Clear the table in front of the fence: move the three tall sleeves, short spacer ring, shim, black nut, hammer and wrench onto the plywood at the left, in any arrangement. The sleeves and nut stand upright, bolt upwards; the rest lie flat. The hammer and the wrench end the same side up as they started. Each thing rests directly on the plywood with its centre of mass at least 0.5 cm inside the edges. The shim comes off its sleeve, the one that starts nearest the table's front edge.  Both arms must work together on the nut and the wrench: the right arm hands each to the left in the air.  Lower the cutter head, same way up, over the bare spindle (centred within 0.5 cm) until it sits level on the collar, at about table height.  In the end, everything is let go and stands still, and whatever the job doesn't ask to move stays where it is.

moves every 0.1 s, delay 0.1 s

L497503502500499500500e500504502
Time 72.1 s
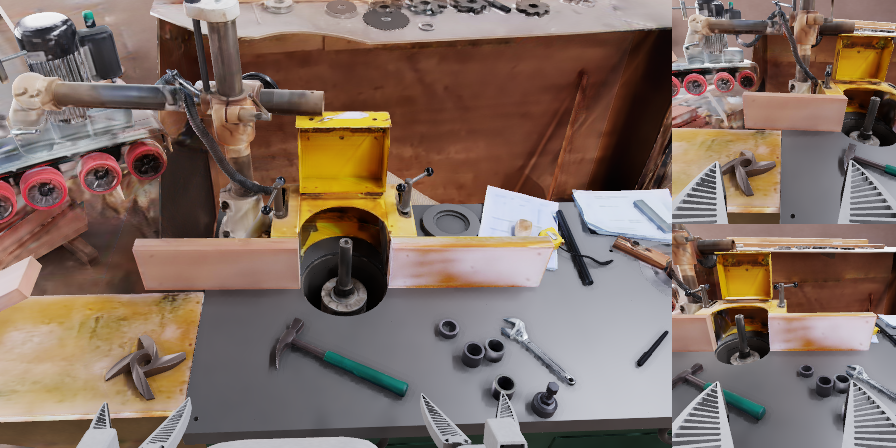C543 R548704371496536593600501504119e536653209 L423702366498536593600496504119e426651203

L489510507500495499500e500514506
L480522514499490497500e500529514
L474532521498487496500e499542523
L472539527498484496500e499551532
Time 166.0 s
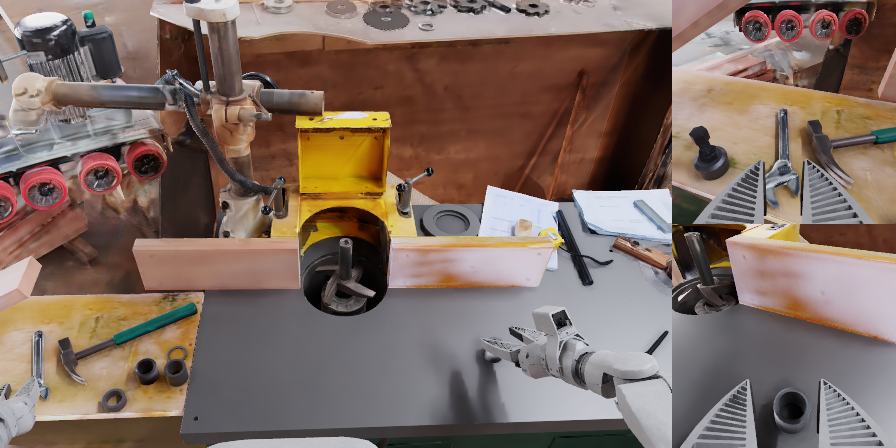C543 R584740427467563570591500542065e595680285 L347737395472557577594499534036e373661248

R505496502
R502497502
R502497501
R501497501
R501497501
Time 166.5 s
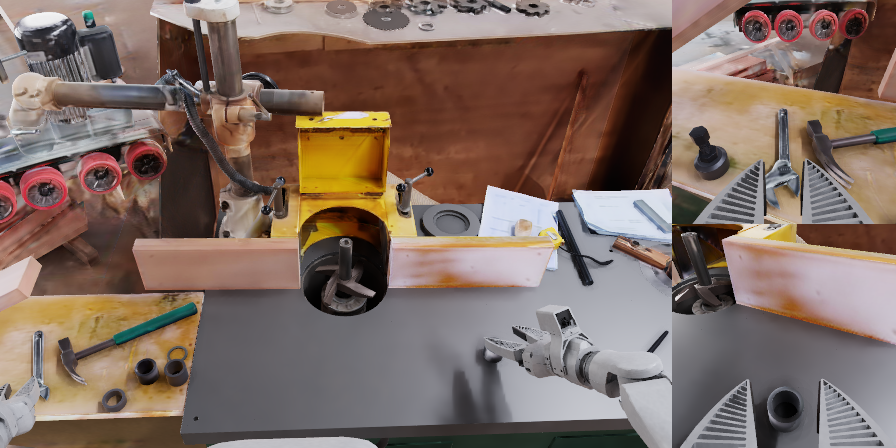C543 R585740427467563571591500542065e596680285 L347737395472557577594499534037e373661248

hold
hold
hold
hold
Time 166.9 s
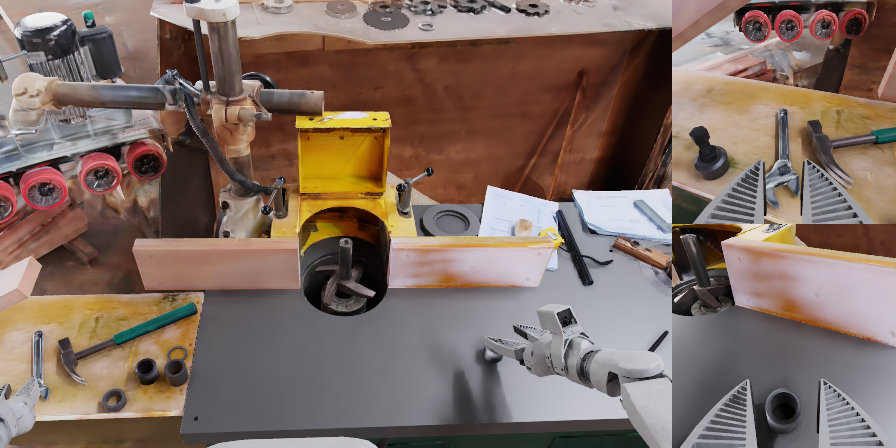C543 R586739428468562571591500542065e595680285 L347737395472557577594499534037e373661248

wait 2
R499508501
R498515503
R497522505
R497523507
R498520507
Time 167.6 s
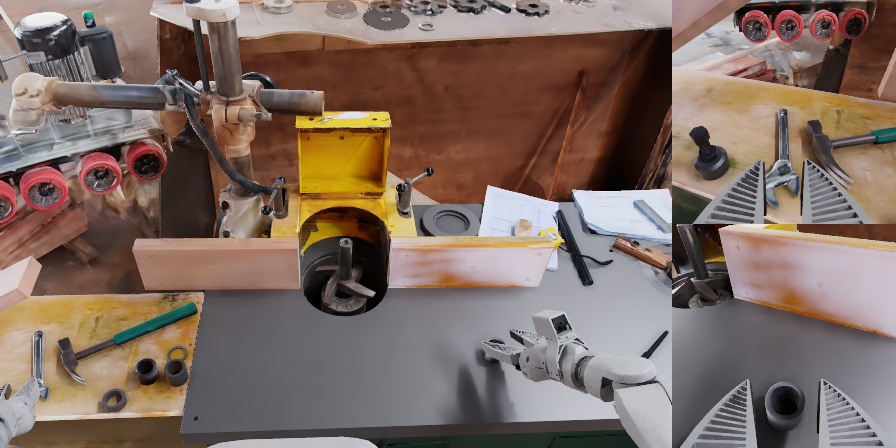C543 R585746428467563571591500542065e594681286 L347737395472557577594499534037e373661248

R498516506
R498511505
R498508503
R499504502501500500460
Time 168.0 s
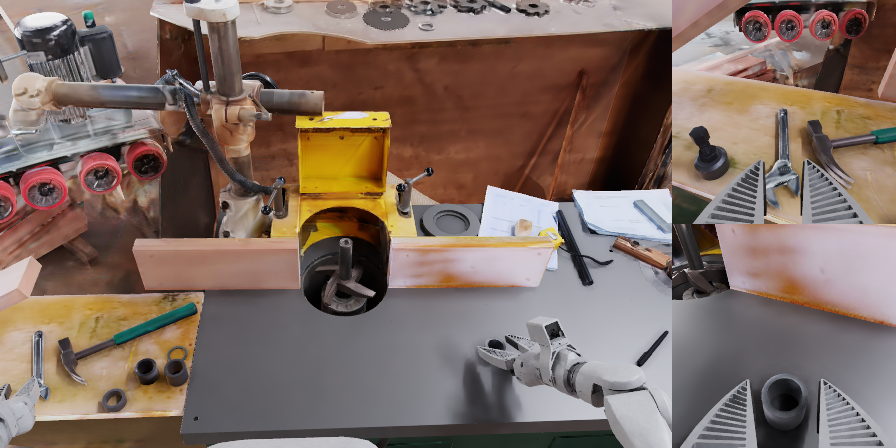C543 R584752430468562571591500542065e591683288 L347737395472557577594499534037e373661248

R499502501500500500460
R499502500500500500478
R499502500500500500478
R499502500499500500478
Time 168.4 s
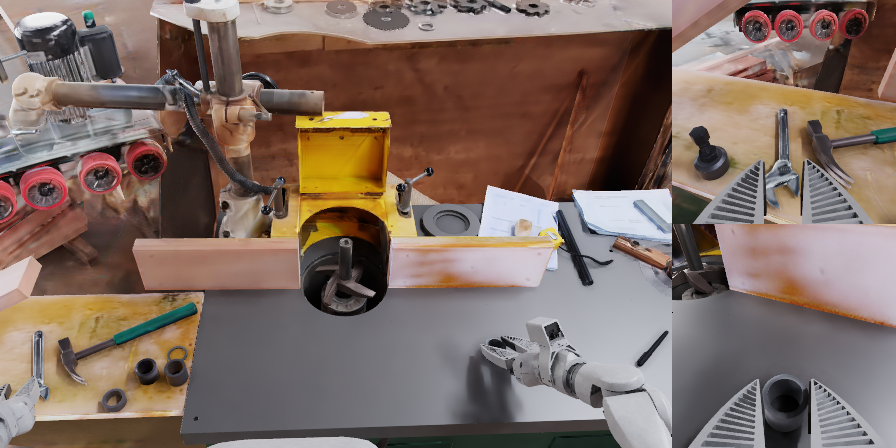C543 R584752431468562572591500542046e591684289 L347737395472557577594499534037e373661248

R499502500
R499502499
R500502499
R500502499
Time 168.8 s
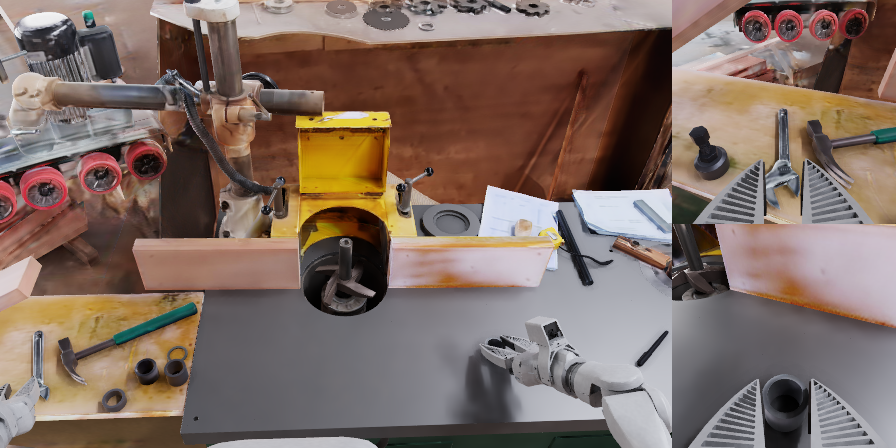C543 R584752431467562571591500542046e591684288 L347737395472557577594499534037e373661248

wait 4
R499493499
R497485498
R484477495501499501490
R470475492
R452483486500497501490
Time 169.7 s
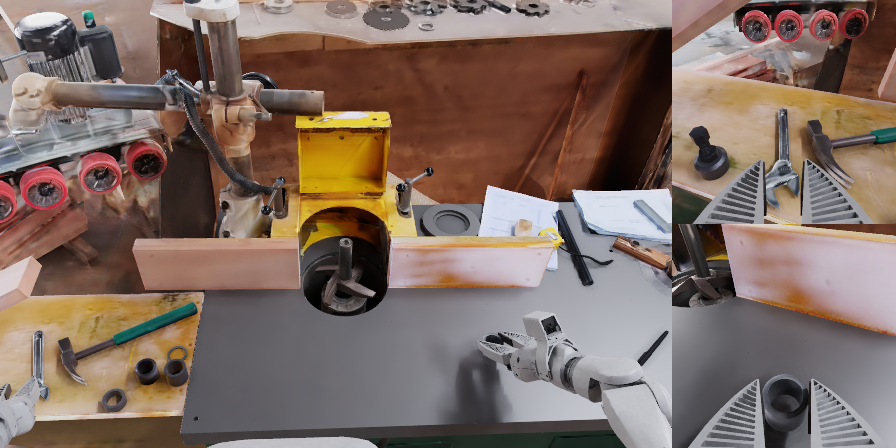C543 R578745429467562571591499542046e592683286 L347737395472557577594499534037e373661248

R440490482500496501490
R434494481500497501490
R432498480500497501490
R431499479500496502490
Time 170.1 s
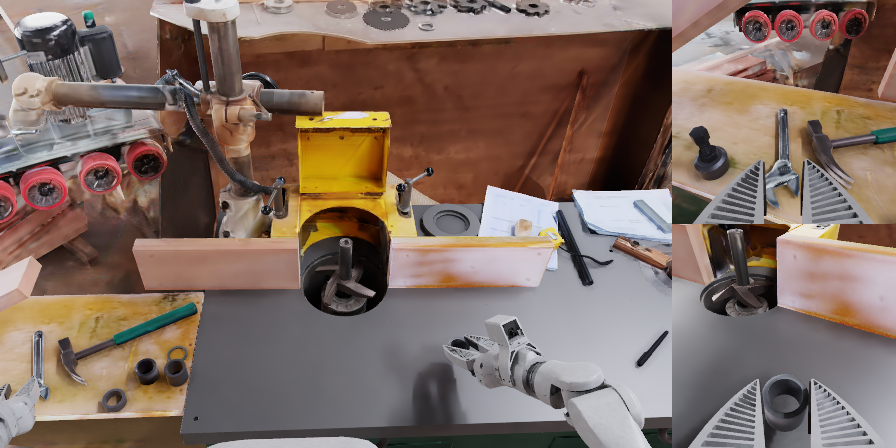C543 R558743422465563570589499546046e590685280 L347737395472557577594499534037e373661248

R433497481500496502490
R433496482500496501490
R434495484501496501490
R435493488502497501490e474515498
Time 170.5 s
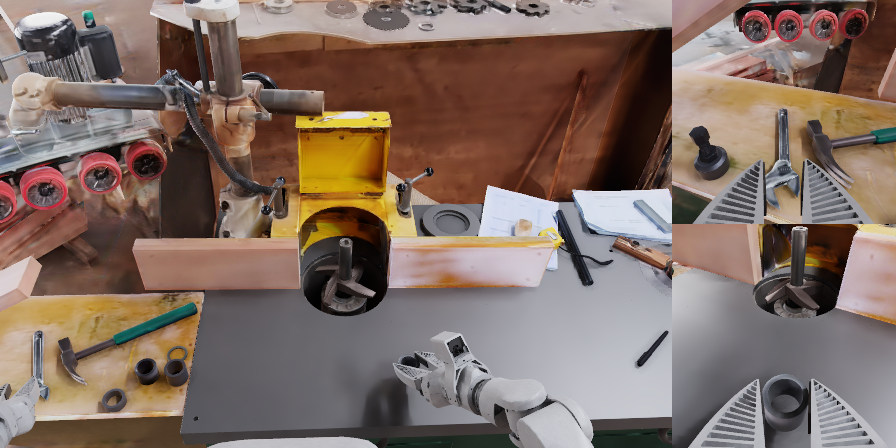C543 R527744411460563566586500552046e582690276 L347737395472557577594499534037e373661248

R436493490502497501490e471515501
R434492491501497501490
R435491494501497501490
R435490497502497501490
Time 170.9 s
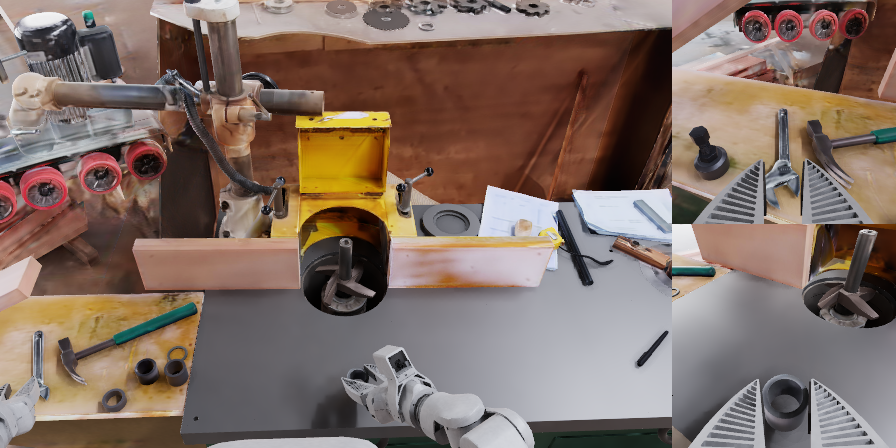C543 R500744404457564564583500556046e570696276 L347737395472557577594499534037e373661248

R435491499502497501490
R434491500501497501490
R436491502501497501490
R435491504502497501490
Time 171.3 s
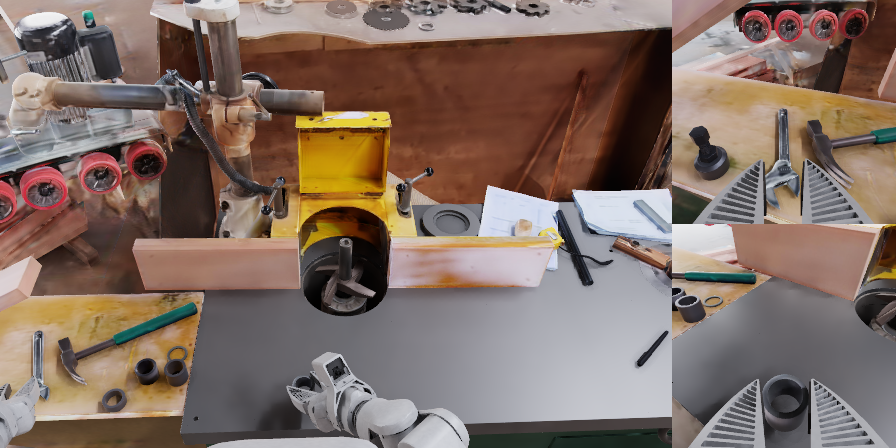C543 R473744400453563562580500560046e556699281 L347737395472557577594499534037e373661248

R434492505502497501490
R434492506501497502490
R434492508501498502490
R433492509501498501490
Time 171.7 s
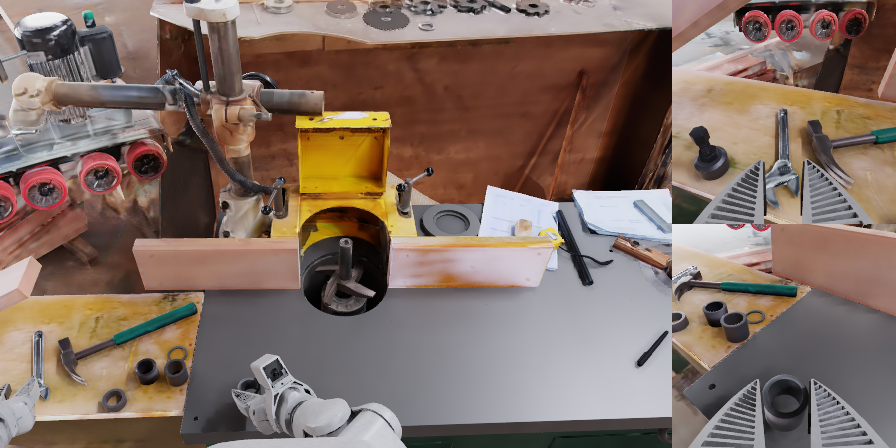C543 R447744399450563560577500564046e540700288 L347737395472557577594499534037e373661248

R431490509501497501490
R433489510501497502490
R434489509501497502490
R440493508502498502490
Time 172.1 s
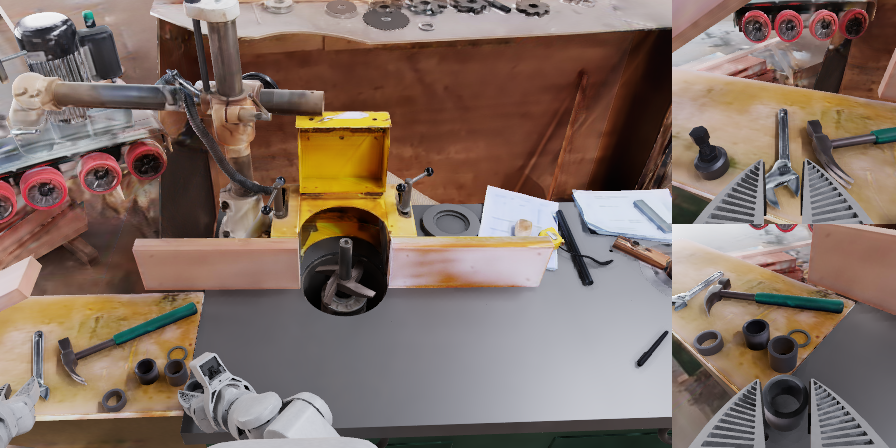C543 R420744399448564556573500568046e524696295 L347737395472557577594499534037e373661248

R445495508502498502490
R456502507
R463506507501499502490
R475511506
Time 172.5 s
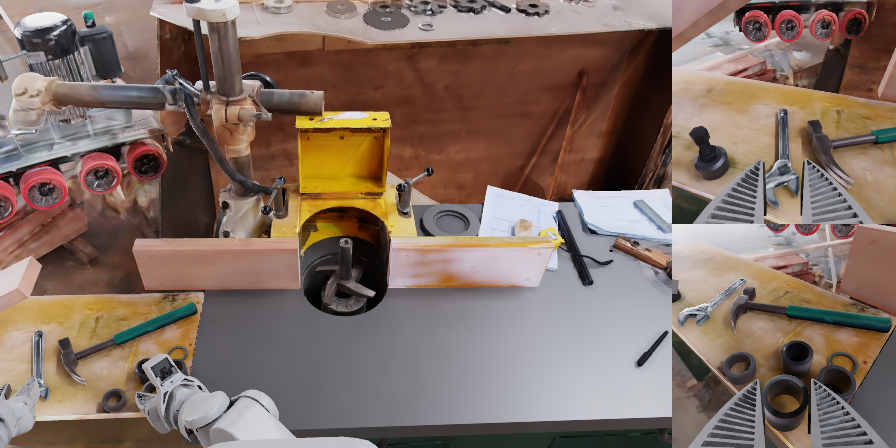C543 R404747399446563556572499570046e513691299 L347737395472557577594499534037e373661248

R485512505
R492510504e503499508
R495506503e505501509
R500500506
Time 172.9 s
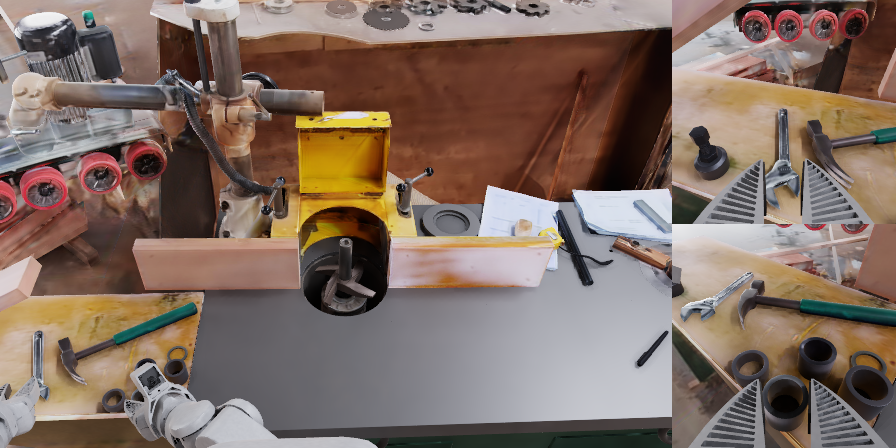C543 R398752399445562556571500570046e511689301 L347737395472557577594499534037e373661248

R501500504
hold
hold
hold
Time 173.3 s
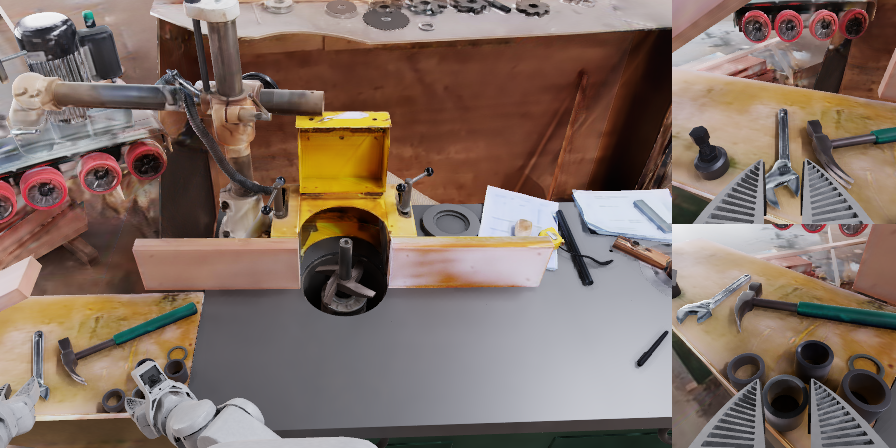C543 R398752400445562556571499570046e511689302 L347737395472557577594499534037e373661248

R499500500500500501514
R500499500500500501513
R500499500500500500511
R498498500
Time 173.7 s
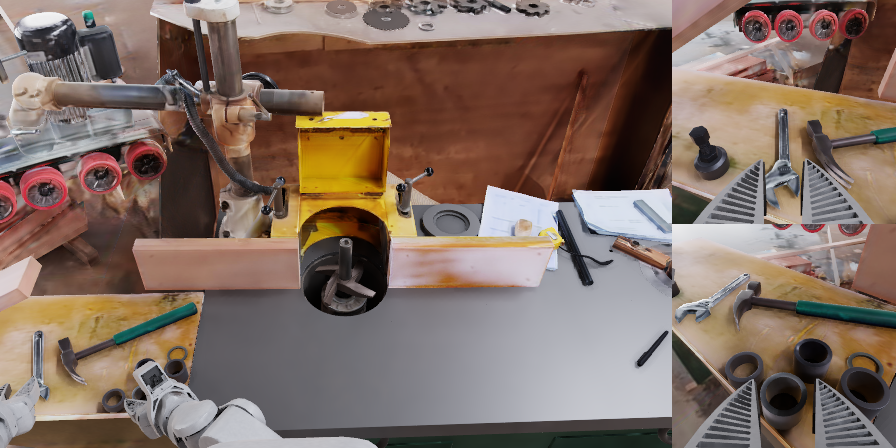C543 R399753400445562556571499570057e512690302 L347737395472557577594499534037e373661248

R501491496e507503504
R505485493e512505502
R514474490
R517466484
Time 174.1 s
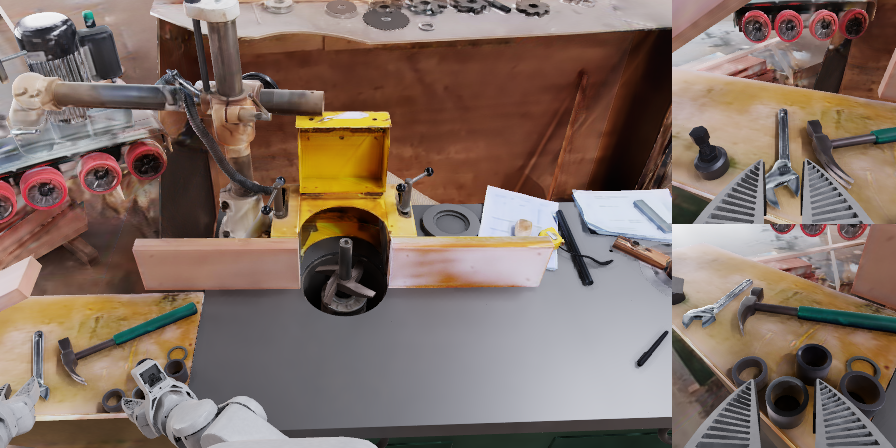C543 R400745398445561556571499570057e515691302 L347737395472557577594499534037e373661248

R522471476
R525478472
R525489474
R522494477
